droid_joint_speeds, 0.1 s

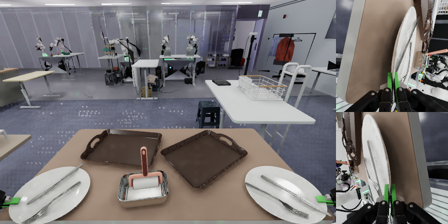R joints -15 -1 -46 -150 41 99 -65, 260 -545 39, 35 80 -49, -20 -44 -87, 6. L joints 8 3 60 -150 -43 95 71, 241 563 39, 40 -78 -49, 22 -43 87, 6. Camera -113 -2 573, 90 2 -44, 2 -100 -1

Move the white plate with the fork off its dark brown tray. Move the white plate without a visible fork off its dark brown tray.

[0.01, -0.09, 0.02, -0.10, -0.02, 0.21, 0.05, 1.00, -0.03, -0.16, -0.01, -0.11, 0.05, 0.26, -0.10, 1.00]
